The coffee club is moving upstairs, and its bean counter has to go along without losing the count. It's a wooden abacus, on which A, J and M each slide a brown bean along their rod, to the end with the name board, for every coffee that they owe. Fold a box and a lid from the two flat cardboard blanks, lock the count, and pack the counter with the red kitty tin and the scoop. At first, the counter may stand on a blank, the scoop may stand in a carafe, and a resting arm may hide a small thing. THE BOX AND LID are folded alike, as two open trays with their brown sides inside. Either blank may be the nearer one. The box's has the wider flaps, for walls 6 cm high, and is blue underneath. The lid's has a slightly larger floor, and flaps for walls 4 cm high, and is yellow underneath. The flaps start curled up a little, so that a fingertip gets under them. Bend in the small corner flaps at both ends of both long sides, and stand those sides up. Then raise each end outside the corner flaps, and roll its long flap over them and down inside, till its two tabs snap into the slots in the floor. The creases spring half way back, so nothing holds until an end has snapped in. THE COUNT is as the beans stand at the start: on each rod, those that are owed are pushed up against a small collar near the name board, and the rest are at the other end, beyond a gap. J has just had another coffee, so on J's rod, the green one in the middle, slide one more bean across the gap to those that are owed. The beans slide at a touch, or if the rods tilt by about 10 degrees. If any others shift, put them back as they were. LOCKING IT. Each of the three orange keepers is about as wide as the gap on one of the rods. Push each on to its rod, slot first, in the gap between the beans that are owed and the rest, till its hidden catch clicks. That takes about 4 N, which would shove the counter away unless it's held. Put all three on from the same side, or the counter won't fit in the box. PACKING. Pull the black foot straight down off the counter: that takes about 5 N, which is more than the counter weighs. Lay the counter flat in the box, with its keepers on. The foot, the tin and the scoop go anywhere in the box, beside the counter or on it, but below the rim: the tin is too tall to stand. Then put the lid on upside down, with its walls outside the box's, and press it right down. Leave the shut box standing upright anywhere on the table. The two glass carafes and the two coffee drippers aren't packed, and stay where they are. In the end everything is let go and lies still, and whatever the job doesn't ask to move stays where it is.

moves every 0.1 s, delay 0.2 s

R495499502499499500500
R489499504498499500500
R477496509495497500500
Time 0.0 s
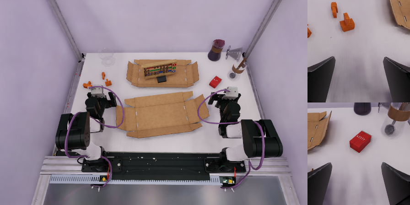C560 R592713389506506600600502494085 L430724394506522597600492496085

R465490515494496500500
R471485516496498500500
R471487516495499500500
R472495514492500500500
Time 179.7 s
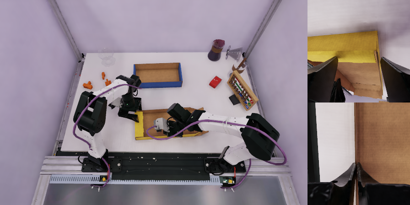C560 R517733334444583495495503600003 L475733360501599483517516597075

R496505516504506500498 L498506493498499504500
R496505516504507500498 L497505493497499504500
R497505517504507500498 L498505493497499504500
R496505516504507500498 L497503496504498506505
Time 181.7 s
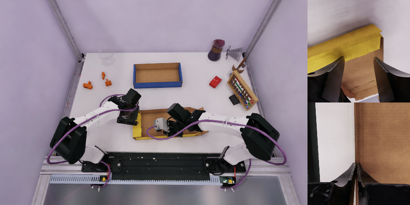C560 R517733334444583495495503600003 L474730356499596526515474595051

R496505516504506500498 L492509493473495506495
R496505516504506500498 L491507491472496506495
R497505517504507500498 L493506489479498505500
R496505516504507500498 L493504488485499505500
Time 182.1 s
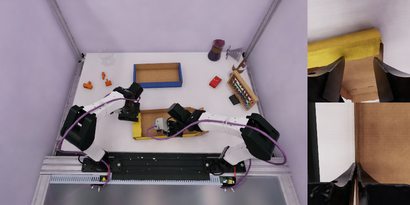C560 R517733334444583495495503600003 L474731358494600505511496599047

R496505516504507500498 L493502487491500504500
R496505516504506500498 L493502488493500504500
R497505517504507500498 L494502490494500504500
R497505517504507500498 L494503490494500504500
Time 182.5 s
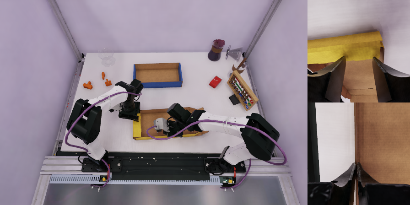C560 R517733334444583495495503600003 L474732357494600498511503599047

R496505516504507500498 L494503490494500504500
R496505516504506500498 L494503490494500504500
R496505516504506500498 L494503490494500504500
R497505517504507500498 L494503490494500504500
R496505516504507500498 L494503491494500504500
R496505516504507500498 L495503492495500503500
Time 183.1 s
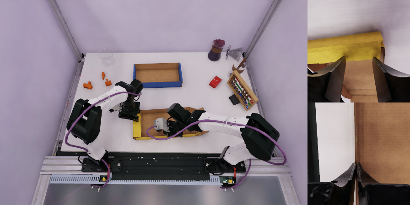C560 R517733334444583495495503600003 L474732357493600496510504599047

R496505516504507500498 L496502493496500503500
R497505517504507500498 L496502493497500502500
R497505517504507500498 L496502494497500502500
R497505517504507500498 L496503494497500502500
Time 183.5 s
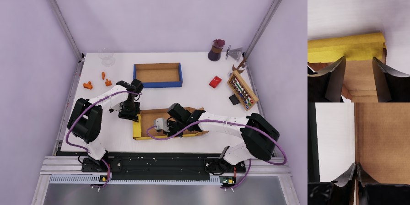C560 R517733334444583495495503600003 L474731356492600495510506599047

R496505516504507500498 L496503494497500502500
R496505516504506500498 L496503494497500502500
R496505516504506500498 L496503494497500502500
R497505517504507500498 L496503494497500502500
R497505516504507500498 L497503495497500502500
R496505516504507500498 L497502496
R496505516504506500498 L497502496
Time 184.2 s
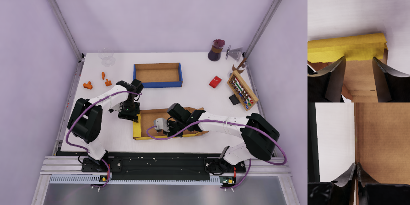C560 R517733334444583495495503600003 L473732356492599494510507599047

R496505516504507500498 L497502496
R497505517504507500498 L497502496
R497505516504507500498 L497502496
R497505517504507500498 L496500496491503502500
R496505516504507500498 L495499496484506504500
R497505516504507500498 L494498496478508504500
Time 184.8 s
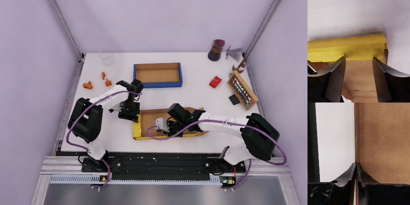C560 R517733334444583495495503600003 L473732356491599493511508599047

R496505516504507500498 L493498496476510504500
R497505517504507500498 L492497496483514503500
R497505517504507500498 L491498496489519503500
R497505517504507500498 L490499496495523502505
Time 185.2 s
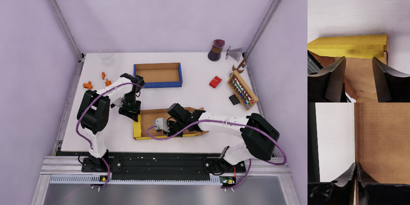C560 R517733334444583495495503600003 L473731356487596474517528595046

R496505516504506500498 L489500498499527502505
R496505516504506500498 L488500500501529502505
R496505516504506500498 L488501503503530503500
R496505516504507500498 L489502505504531503500
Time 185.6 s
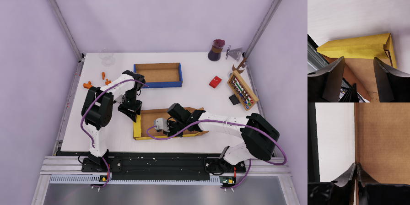C560 R517733334444583495495503600003 L472730355484594470534534588051

R496505516504507500498 L490502507505532503500
R496505516504507500498 L492502509506532503500
R497505517504507500498 L493502511507532503500
R497505517504507500498 L494502512508532503500
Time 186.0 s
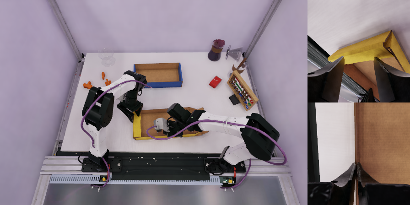C560 R517733334444583495495503600003 L469730355477594476559534574052

R497505517504507500498 L495502514509532503500
R496505516504507500498 L495502514510531503500
R496505516504506500498 L496502515510531503500
R496505516504507500498 L496502515511531502500
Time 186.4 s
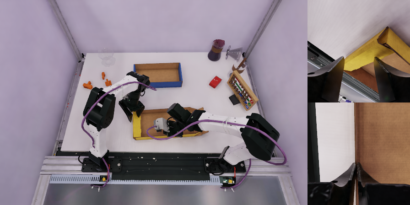C560 R517733334444583495495503600003 L468730356472594483575533558052

R497505517504507500498 L496502515511531502500
R496505516504507500498 L497502515512528498500
R497505517504507500498 L497503515513525496500
R496505516504507500498 L497504513515519489500
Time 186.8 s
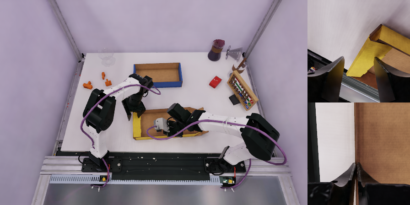C560 R517733334444583495495503600003 L468730358469595496589530534052

R497505517504507500498 L498505512516514484500
R496505516504507500498 L499506511516511480500
R497505516504507500498 L500507511514509477500
R496505516504507500498 L500507510514508476500
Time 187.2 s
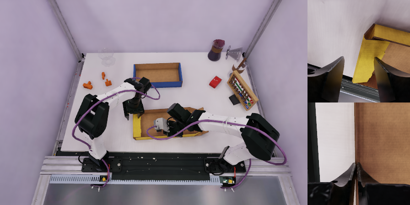C560 R517733334444583495495503600003 L467731359483598511596514523052

R497505517504507500498 L501507510514508476500
R497505517504507500498 L504505510515508478492
R497505517504507500498 L507504509515509480492
R496505516504507500498 L512501507516510483481
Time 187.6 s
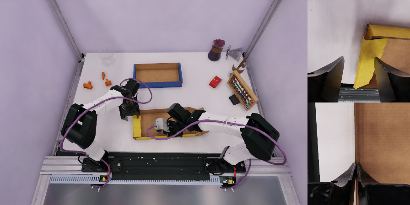C560 R517733334444583495495503600003 L467733359509598520597487520051

R496505516504506500498 L515500505516510485486
R496505516504507500498 L517499501518507490488
R497505517504507500498 L517499497520503493500
R497505516504507500498 L515501493521499499500
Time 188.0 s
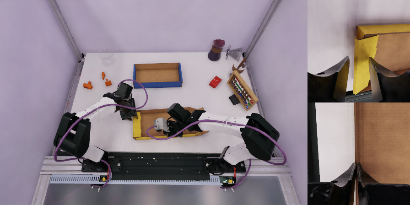C560 R517733334444583495495503600003 L470733360525592531595471512032

R497505517504507500498 L515502492523496503500
R496505516504507500498 L509503498522494509500
R496505516504507500498 L505503504522492512500
R496505516504507500498 L502501511517492516500
